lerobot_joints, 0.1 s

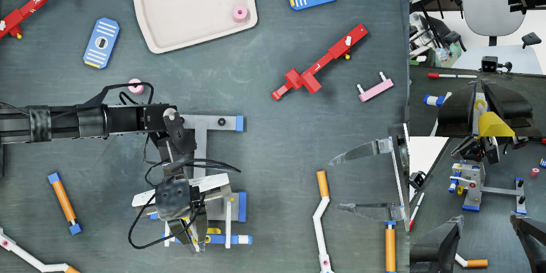R joints 7 -58 74 14 5 -13, -45 -209 185, -16 91 -39, 99 17 -1, 58. L joints 8 27 14 -84 76 131, -150 7 140, -95 -23 -23, -23 97 -4, 3. Camera 3 6 871, 3 -2 -100, 0 -100 2
{"right_j1.pos": 7.1, "right_j2.pos": -57.9, "right_j3.pos": 74.4, "right_j4.pos": 13.5, "right_j5.pos": 5.4, "right_j6.pos": -13.0, "right_grip.pos": 98, "left_j1.pos": 7.9, "left_j2.pos": 26.7, "left_j3.pos": 13.8, "left_j4.pos": -83.9, "left_j5.pos": 75.8, "left_j6.pos": 130.5, "left_grip.pos": 5}

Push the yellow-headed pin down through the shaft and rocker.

{"right_j1.pos": 7.1, "right_j2.pos": -57.9, "right_j3.pos": 74.4, "right_j4.pos": 13.5, "right_j5.pos": 5.4, "right_j6.pos": -13.0, "right_grip.pos": 100, "left_j1.pos": 7.4, "left_j2.pos": 26.0, "left_j3.pos": 12.8, "left_j4.pos": -82.4, "left_j5.pos": 74.2, "left_j6.pos": 129.2, "left_grip.pos": 4}
